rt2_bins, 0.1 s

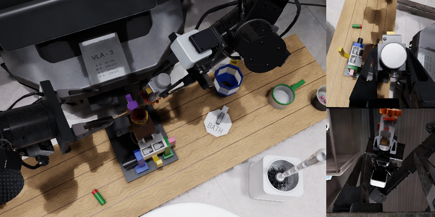R 221 -36 438, -11 92 -38, -99 -13 -1, 50. L 212 77 420, 10 -86 -50, -95 -23 21, 29. Camera 427 4 912, -33 12 -94, 34 94 0

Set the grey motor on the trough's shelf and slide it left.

0 128 128 128 128 128 128 129 129 120 132 121 117 124 255
